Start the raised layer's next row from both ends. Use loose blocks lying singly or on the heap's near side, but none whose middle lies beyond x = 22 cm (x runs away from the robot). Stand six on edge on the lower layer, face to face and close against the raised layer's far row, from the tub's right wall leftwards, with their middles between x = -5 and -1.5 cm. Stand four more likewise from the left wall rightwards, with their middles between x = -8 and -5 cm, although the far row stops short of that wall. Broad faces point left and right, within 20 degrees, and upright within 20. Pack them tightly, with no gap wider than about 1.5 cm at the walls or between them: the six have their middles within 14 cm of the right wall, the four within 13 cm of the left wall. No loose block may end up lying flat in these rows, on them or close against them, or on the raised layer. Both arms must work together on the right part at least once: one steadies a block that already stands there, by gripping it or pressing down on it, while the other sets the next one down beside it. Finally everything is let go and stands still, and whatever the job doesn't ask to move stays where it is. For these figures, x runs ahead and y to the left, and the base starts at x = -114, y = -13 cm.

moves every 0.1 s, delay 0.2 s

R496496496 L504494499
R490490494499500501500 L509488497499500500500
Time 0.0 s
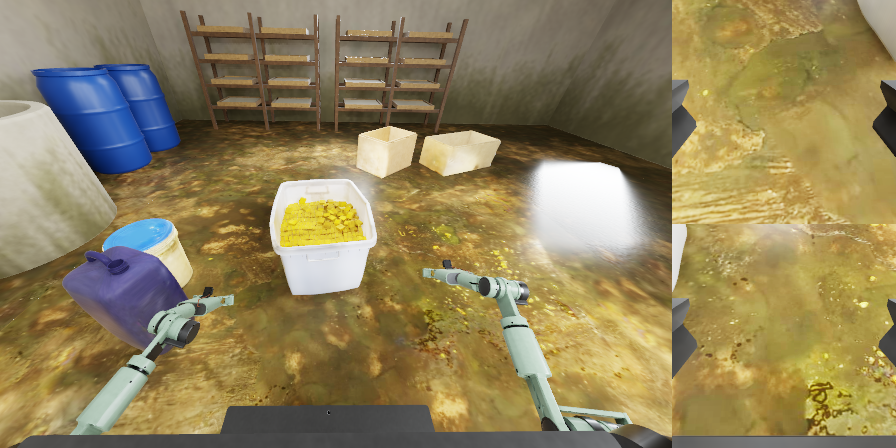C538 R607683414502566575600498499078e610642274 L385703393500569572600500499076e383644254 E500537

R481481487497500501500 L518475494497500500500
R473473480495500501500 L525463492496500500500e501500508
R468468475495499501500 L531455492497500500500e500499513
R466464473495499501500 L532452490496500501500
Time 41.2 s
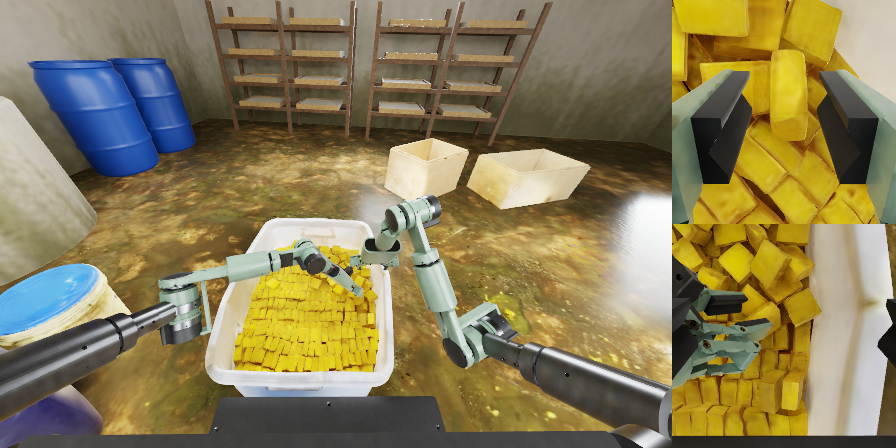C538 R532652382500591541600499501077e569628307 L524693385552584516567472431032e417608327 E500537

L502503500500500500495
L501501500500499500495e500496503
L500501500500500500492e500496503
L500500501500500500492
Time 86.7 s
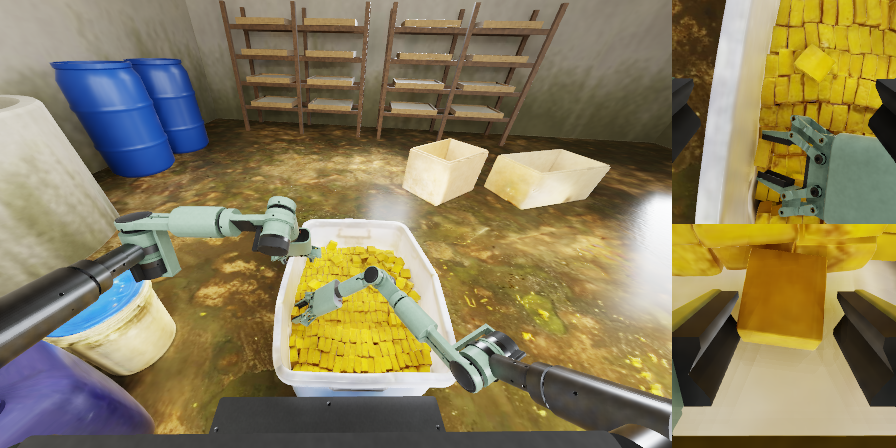C537 R465686368426567503496500400044e571626301 L471635385497591542600499508074e397571347 E500537

R500493501
R500486503
R501480504502499500500
R504481506508495499510
R507483508513491498510e515499512
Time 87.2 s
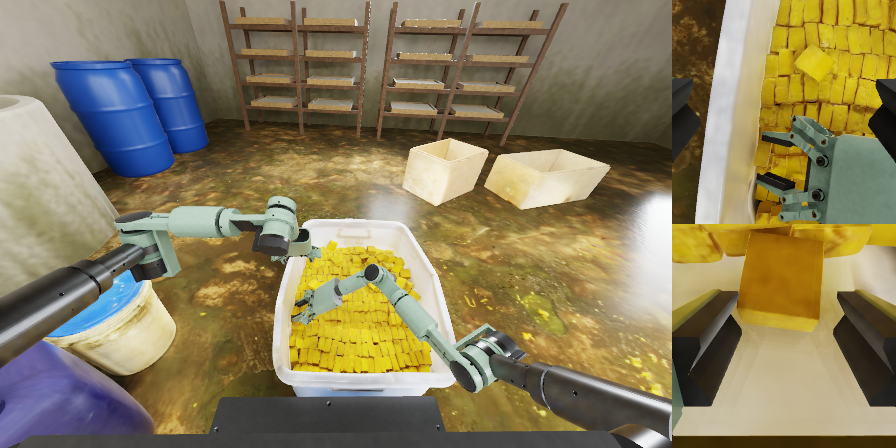C537 R466682368426567503496501400044e573626302 L471635385497591542600499508074e397571347 E500537

R512488511521485496516e520499515
R516492515527480495511
R516495516530477494510
R516496517532476493505
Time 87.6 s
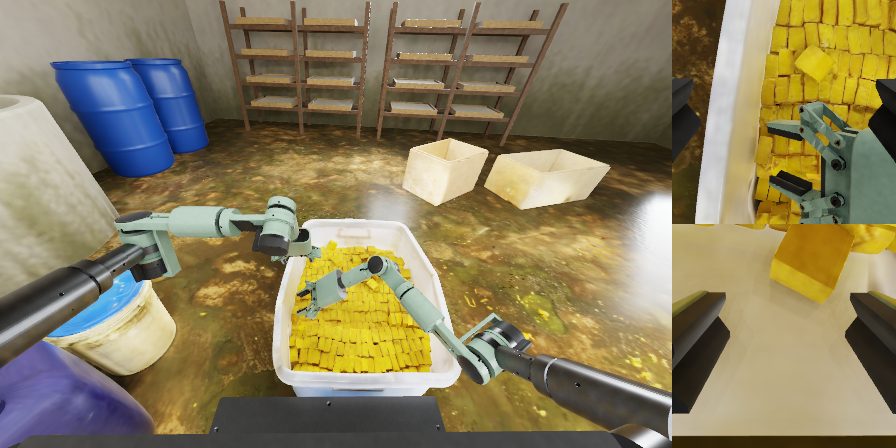C537 R470676372428569507519530406059e579625305 L471635385497591542600499508074e397571347 E500537

R516497517533475492500
R516498517533474491500
R515499517533473490500
R514500517532473489500
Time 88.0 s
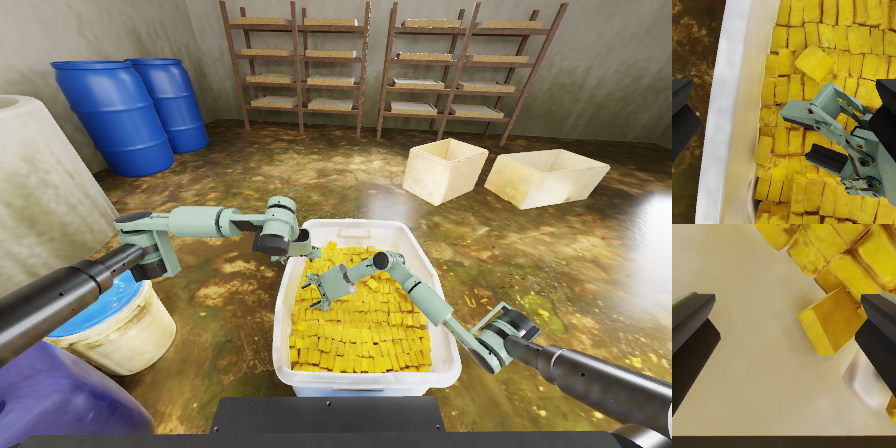C537 R477675379432572515555564446062e587624310 L471635385497591542600499508074e397571347 E500537

R513502517532473489500
R512503518532473488500
R511505517531473487500
R510505518530473486500e508494509
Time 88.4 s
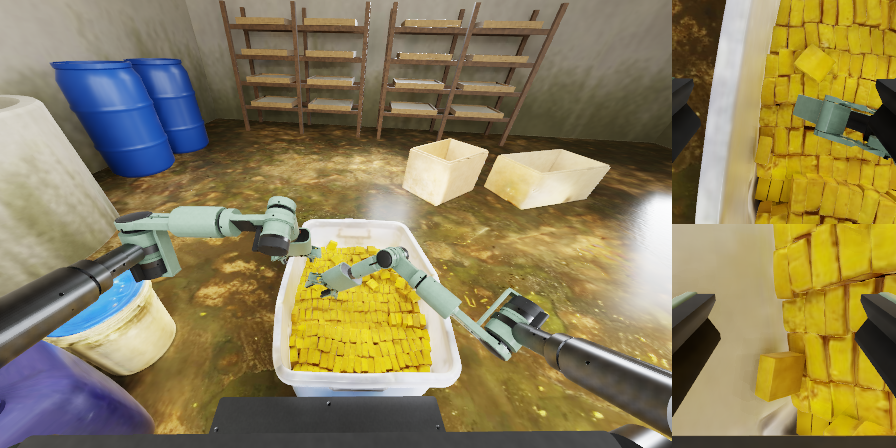C537 R482676386436574523577564508062e593622315 L471635385497591542600499508074e397571347 E500537

R509507517530473485500e505494508
R508508517529473485500
R507509516526475485500
R505509515524477486500
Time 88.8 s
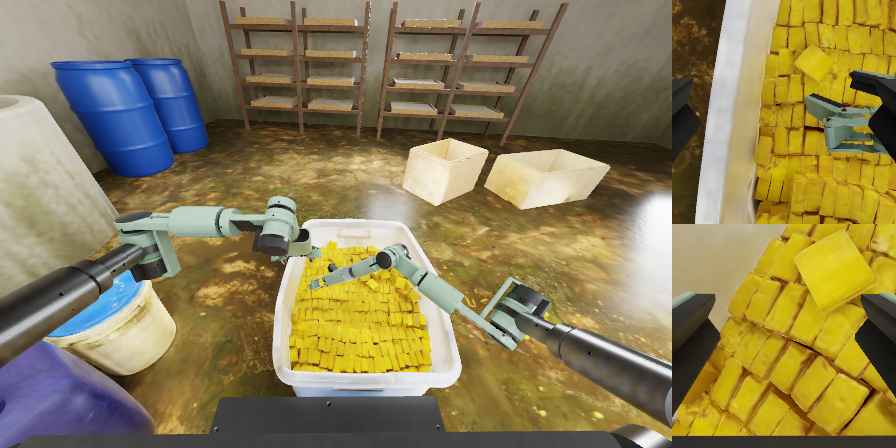C537 R486679394442575532569525568062e597618320 L471635385497591542600499508074e397571347 E500537

R503506511517483490500
R502504507510490494500
R501502503505496497500e498503497
Re497504496
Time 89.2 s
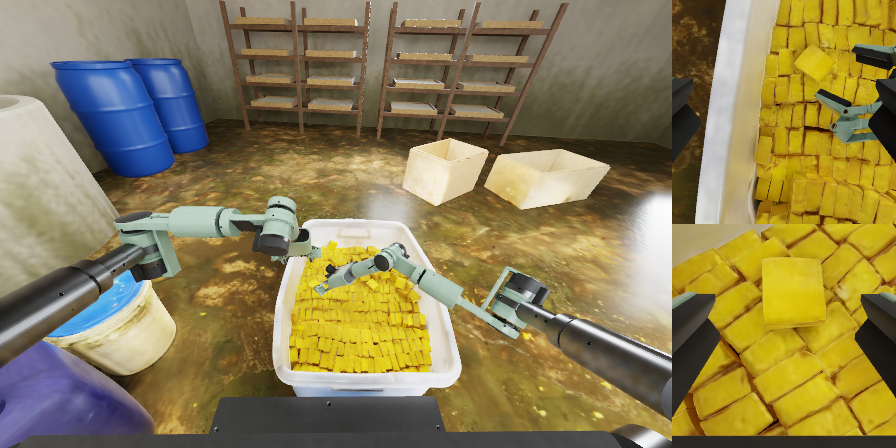C537 R487681398444575536554500584062e598616323 L471635385497591542600499508074e397571347 E500537

hold
hold
hold
hold
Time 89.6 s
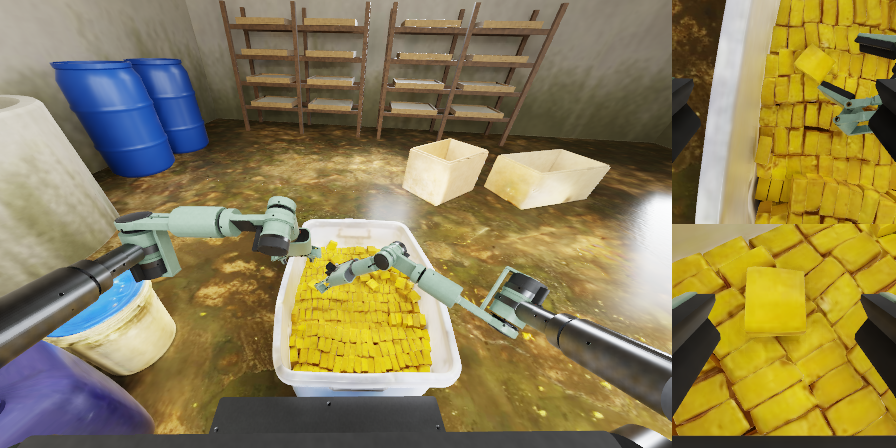C537 R487679400444574537554498584062e597616323 L471635385497591542600499508074e397571347 E500537

R499504499
R498508497
R496514497500499500495
R494519499500498500495
R493519501499499501495
R492517503499500501492
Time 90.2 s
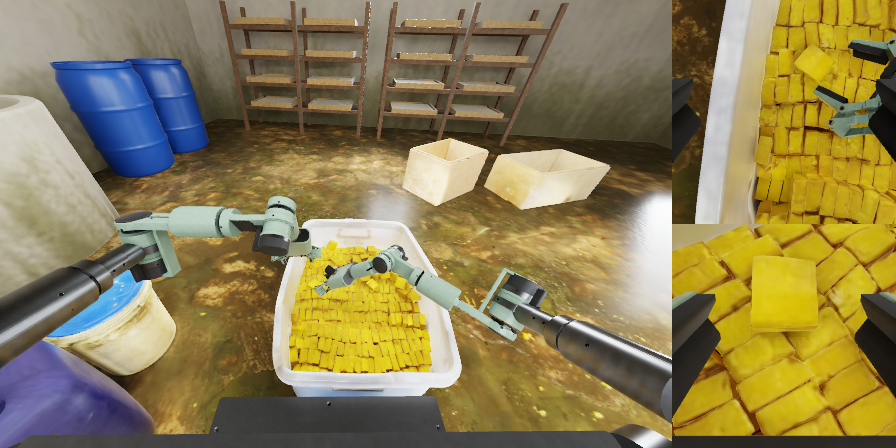C537 R486685399444574536552498585058e596617322 L471635385497591542600499508074e397571347 E500537

R494511503500501500493
R496505501500500500495e491503495
R498502500500500500492e494503495
R499501500500501500495
